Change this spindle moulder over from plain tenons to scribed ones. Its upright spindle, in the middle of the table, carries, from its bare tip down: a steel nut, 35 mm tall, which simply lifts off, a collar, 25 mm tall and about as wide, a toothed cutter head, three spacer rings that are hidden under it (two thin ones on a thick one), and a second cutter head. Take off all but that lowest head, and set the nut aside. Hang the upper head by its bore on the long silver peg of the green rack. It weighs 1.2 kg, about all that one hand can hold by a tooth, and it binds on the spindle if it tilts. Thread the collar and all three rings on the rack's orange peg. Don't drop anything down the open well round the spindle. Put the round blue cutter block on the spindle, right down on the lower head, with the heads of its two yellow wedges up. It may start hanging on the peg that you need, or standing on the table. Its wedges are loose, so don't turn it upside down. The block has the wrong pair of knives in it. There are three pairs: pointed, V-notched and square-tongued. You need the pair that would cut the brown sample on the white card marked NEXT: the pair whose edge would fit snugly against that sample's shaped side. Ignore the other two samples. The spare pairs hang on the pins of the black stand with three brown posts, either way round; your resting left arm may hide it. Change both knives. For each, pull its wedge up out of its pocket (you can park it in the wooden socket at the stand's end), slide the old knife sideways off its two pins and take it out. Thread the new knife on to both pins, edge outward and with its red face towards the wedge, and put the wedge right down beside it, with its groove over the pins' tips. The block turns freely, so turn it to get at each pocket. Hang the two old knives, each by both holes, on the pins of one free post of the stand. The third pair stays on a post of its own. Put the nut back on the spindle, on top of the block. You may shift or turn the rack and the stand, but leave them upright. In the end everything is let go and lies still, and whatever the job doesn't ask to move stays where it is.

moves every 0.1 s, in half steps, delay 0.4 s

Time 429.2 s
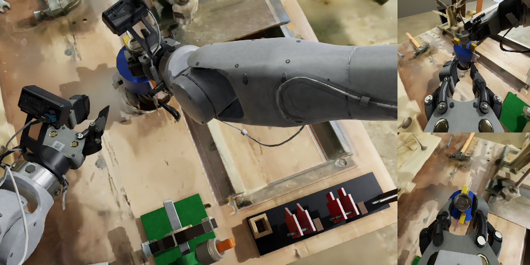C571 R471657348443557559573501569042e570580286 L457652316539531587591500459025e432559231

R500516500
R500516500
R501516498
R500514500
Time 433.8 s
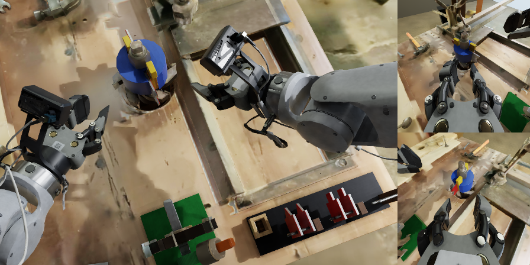C571 R502651331423544547552500585054e607571281 L457652316539531587591500459025e432559231

hold
hold
hold
hold
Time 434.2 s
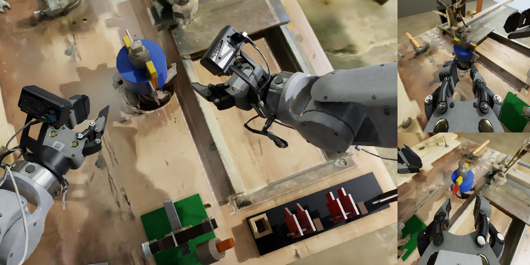C571 R502651331423544546552501585054e607571281 L457652316539531587591500459025e432559231

hold
hold
hold
hold
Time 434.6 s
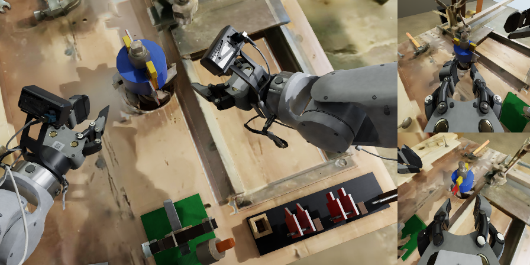C571 R502651331423544546552501585054e607571281 L457652316539531587591500459025e432559231

hold
hold
hold
hold
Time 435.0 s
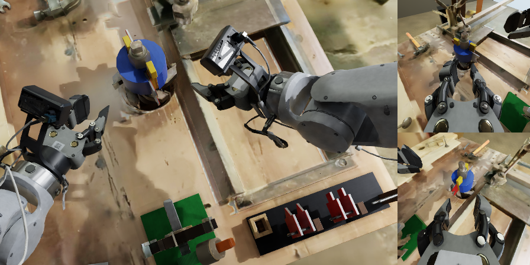C571 R502651331423544546552501585054e607571281 L457652316539531587591500459025e432559231

done
